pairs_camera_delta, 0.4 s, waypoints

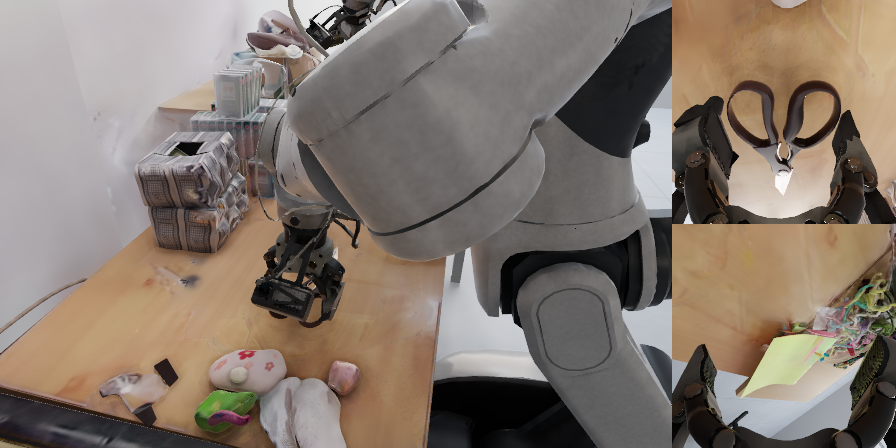R 21 -414 1182, -19 62 76, -54 -71 45, 116. L -52 116 680, -8 85 52, -94 -23 23, 84. Camera 484, 1 -87 -50

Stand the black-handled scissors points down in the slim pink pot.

R: position x=+0 y=+0 z=+0 rotation rx=+0.2 ry=+0.0 rz=+0.3 grip=-1 | L: position x=-28 y=-96 z=+28 rotation rx=+8.9 ry=-1.6 rz=+24.9 grip=-41
